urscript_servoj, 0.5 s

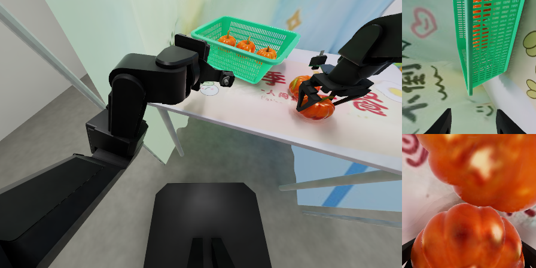R joints 58 122 -47 -118 -115 -47 67, 464 -325 27, -6 -8 -100, 7 -99 8, 83. L joints 43 -12 -31 127 -15 -66 -64, 557 23 126, 92 -35 -19, -15 15 -98, 39. Torso joints 200. Base. Camera 218 28 288, 50 0 -87, -1 -100 0
servoj([1.0097, 2.1339, -0.8138, -2.0647, -2.0021, -0.8116, 1.1774]) # right
rq_move(45) # right
servoj([0.7488, -0.2158, -0.5411, 2.2111, -0.2672, -1.1579, -1.1109]) # left
rq_move(156) # left
set_torso([0.200])
set_base([0.000, 0.000, 0.0000])

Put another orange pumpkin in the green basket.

servoj([0.8969, 2.2167, -0.8796, -1.9864, -2.0577, -0.7993, 1.3296]) # right
rq_move(58) # right
rq_move(152) # left
set_base([0.000, 0.000, -0.0014])
